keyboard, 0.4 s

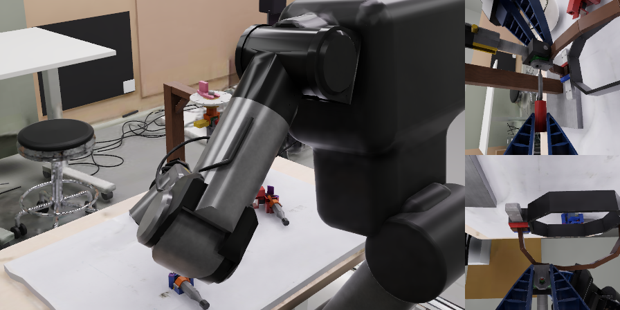R -32 612 1307, -57 58 -58, 71 0 -70, 17. L -101 606 1229, 7 36 93, 34 87 -36, 11. Camera 768, 0 40 92, 100 0 0

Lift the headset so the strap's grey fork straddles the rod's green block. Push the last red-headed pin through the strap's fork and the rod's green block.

R> x17 L> x11
